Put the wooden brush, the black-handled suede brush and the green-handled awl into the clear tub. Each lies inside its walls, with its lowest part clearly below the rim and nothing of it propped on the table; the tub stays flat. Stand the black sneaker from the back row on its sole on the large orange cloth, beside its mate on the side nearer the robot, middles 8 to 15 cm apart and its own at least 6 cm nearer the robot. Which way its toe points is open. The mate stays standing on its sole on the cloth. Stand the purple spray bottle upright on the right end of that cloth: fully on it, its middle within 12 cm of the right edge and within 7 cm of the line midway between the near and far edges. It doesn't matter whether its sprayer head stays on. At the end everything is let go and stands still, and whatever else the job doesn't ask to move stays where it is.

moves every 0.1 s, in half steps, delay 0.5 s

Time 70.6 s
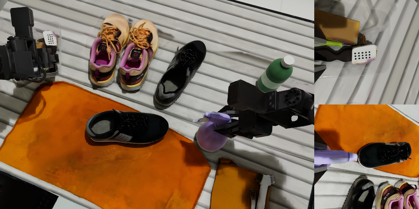C570 R537673301443582509516500599030e603576237 L416700361495588546599500511035e393640262

R497480503 L500480502500500500540
R497468503 L500476502500502500540
R497462505 L500472502500502500540
R497462505 L498472502500500500540
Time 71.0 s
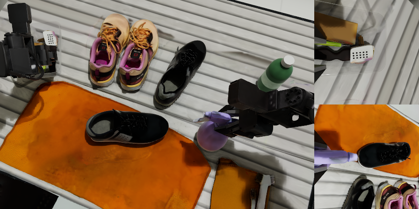C570 R537672301443582509516501599030e603575236 L416696361495588546599500511035e393639262

R497476505 L501482504502500500530
R497488505 L498492502502500500517
R497494503 L500498500500500500505
R497494503
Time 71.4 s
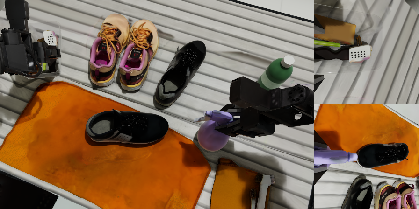C570 R537669301443582509516501599030e604573235 L416693361495589546600500510071e392638263

R497494503
R497496503
hold
hold
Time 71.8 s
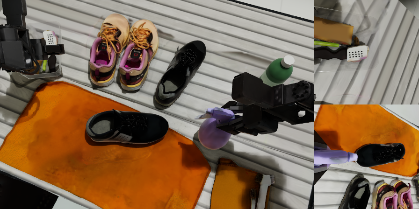C570 R537666301443582509516501599030e604572234 L416690361496588547600500510107e392638263

hold
hold
hold
R492502491
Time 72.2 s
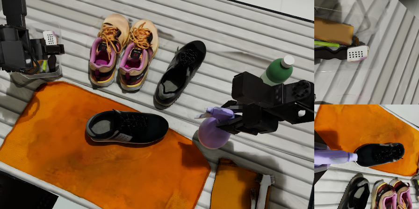C570 R536665301443582509516500599030e604571234 L416690361496588546600500510107e392638263

R484504481
R482504475
R485506477
R490506482
R490504480500506498490
R487504478500512498490
R482502475500510500490
R482502475500510500490
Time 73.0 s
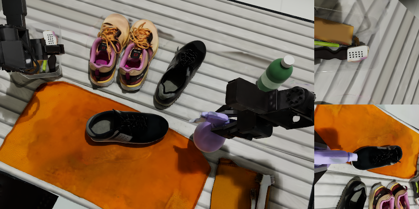C570 R533666298443581509516500599030e604571234 L416690361496588546600500510107e392638263

R490502484498506500490
R490502484498510500490
R488502484500520500490
R481500476500520500490
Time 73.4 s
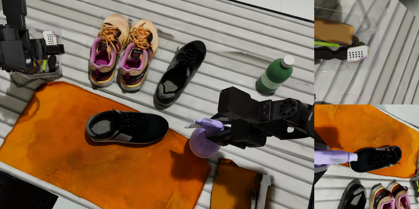C570 R530666294444582513521499598030e605570233 L416690361496588546600500510107e392638263

R488500482500512500490
R488500482500512500490
R486500483500520500490
R480502474498520500490
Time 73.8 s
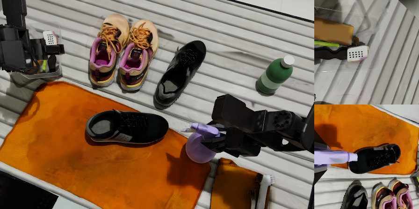C570 R527667291445582518530500595030e606570231 L416690361496588546600500510107e392638263

R488502480498512500490
R488502480498512500490
R486504481500520500490
R480506474500520500490
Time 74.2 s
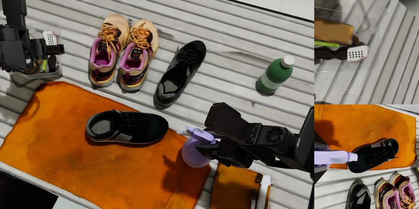C570 R524666287448582526544499590030e607571230 L416690361496588546600500510107e392638263

R486504481498512500490
R486508483498504502490
R486516483500504500490
R483520477500506500490
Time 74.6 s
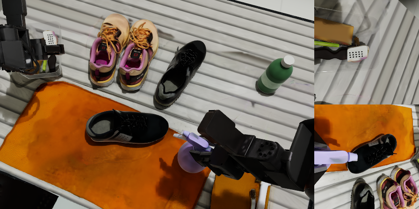C570 R522666285452582532554499584030e607572229 L416690361496588546600500510107e392638263

R483520477
R490526484
R498532490
R501522496
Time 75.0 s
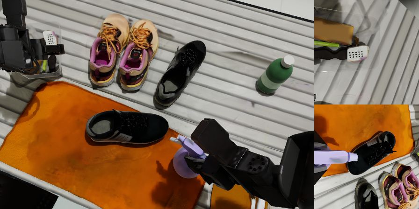C570 R519668281455581536562499579030e607574230 L416690361496588546600500510107e392638263

R501510496498502500521
R500504498498500500521
R502504498498500498518
R503506497500500498506
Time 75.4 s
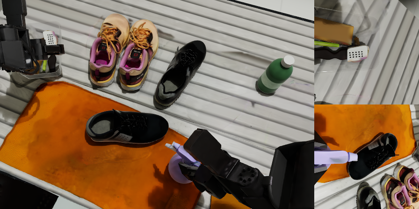C570 R517671279455581537563499578030e607577231 L416690361496588546600500510107e392638263

R502504498
R501506496
R501504496
hold
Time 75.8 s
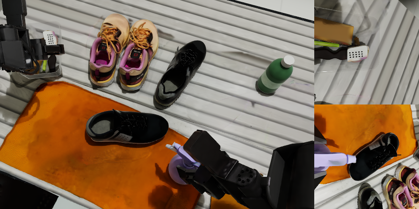C570 R516673278455581537563500578046e606578232 L416690361496588546600500510107e392638263

R500490500500500500528
R500476500500500500528
R501468504500500500519
R501466504502500500505
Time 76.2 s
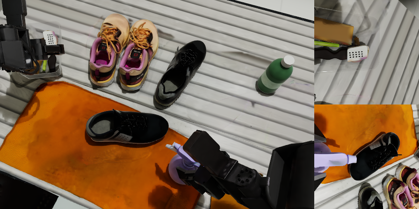C570 R517673278455581537563499578050e606578232 L416690361496588546600500510107e392638263

R499466504
R498470502
R501472504502500500529
R501470504500500500529
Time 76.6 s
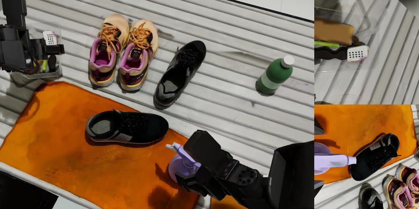C570 R517671278455582536563500578074e607577231 L416690361496588546600500510107e392638263

R499466504500500500521
R499466504502500500506
R500466502
R500468502
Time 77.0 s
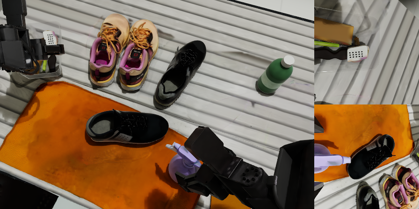C570 R517665278456582537563500577081e607573230 L416690361496588546600500510107e392638263

R499480504
R499492504
hold
hold
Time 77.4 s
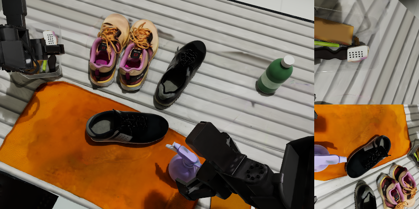C570 R517659278456582536563500577107e607569228 L416690361496588546600500510107e392638263

R503494503502498502500e505502493
R509488512503496503500e510508481
R521482522503494505500e518514468
R538478533506494507500e525520454
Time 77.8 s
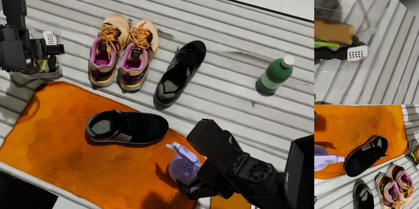C570 R517656278456582537563500577107e608568226 L416690361496588546600500510107e392638263

R557474537508496507500e528526439
R577474537505498503500e528528431
R595478533e525530425
R610482526502504498500e520530422
R619486514499508496500e514526421
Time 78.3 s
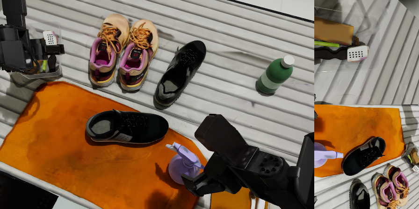C570 R519653281452580536560500580107e610569222 L416690361496588546600500510107e392638263

R617488504497510495500e509524427
R606492498495510495500e506520440
R583494495495510497500e502514453
R552496495498508498500e500508469
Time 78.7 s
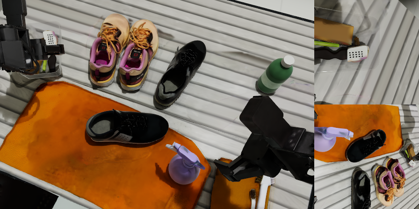C570 R536649287449578536557499582107e615575208 L416690361496588546600500510107e392638263

R522498497e499504488
R506500501
hold
hold
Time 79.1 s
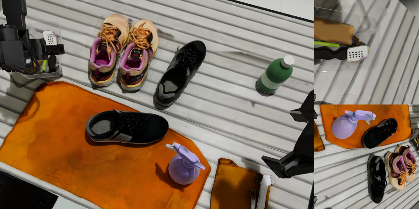C570 R558647287454581536561500579107e617579195 L416690361496588546600500510107e392638263

hold
L506494501e501498504
L528480504496506499500e502488520
L553458507493514497500e504476540
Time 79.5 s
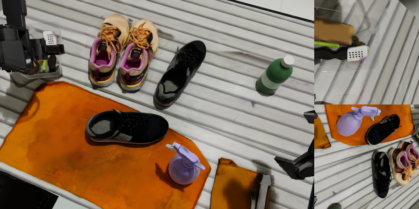C570 R563646286455582536563500577107e617580191 L416690361496588546600500510107e392637264

L563436507492518500500e505466552
L560426506492520502500e506460556
L550420506493522504500e505456554
L537424502495520505500e504456548
L525436503497516505500e502462536
L513462501498510502500e501476522
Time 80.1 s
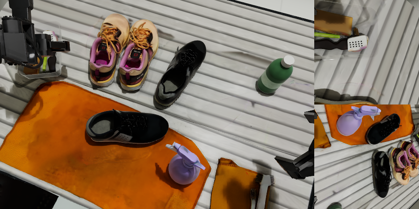C570 R563646286455582537563500577107e617580191 L423684361499591542600499504107e392635269

L503484503e500490508
hold
hold
hold
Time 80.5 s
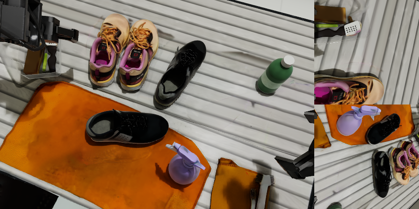C570 R563646286455582537563500577107e617580191 L434667361503593537599501488107e393626278

hold
L520510498498502498500e511504506
L573532497489506494500e544514523
L645554492481516488500e585520545
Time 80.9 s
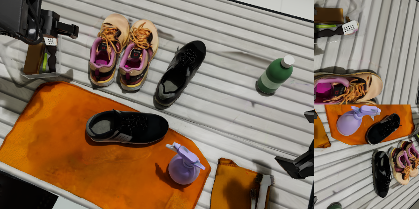C570 R563646286455582537563500577107e617580191 L434665361503593537599502486107e395625282

L707556483477526487500e623514560
L741540471478534492500e651496568
L751514461484540499500e667472565
L730490455491540508500e667450553
L685472459501536516500e649438536
L631470470506528517500e617440520
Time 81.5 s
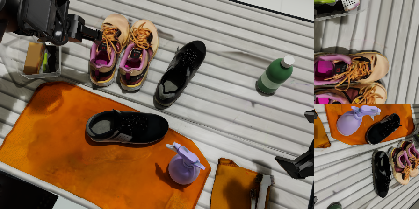C570 R563646286455582537563500577107e617580191 L454673360511596527598495479107e406626287

L572478485506516511500e571458507
L526490497503506505500e527482502
L504498501
hold
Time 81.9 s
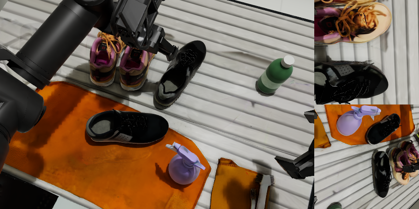C570 R563646286455582537563500577107e617580191 L502676351515598513589493455107e436621298

hold
hold
hold
hold
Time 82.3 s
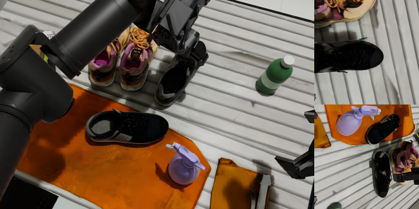C570 R563646286455582537563500577107e617580191 L515672348510599514584500446107e450614300

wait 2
L502530498500500500494
L503560495500500500494
L500562492498498500495
L498556492
L499550496e496500501
L499548494e497496503
L493536504
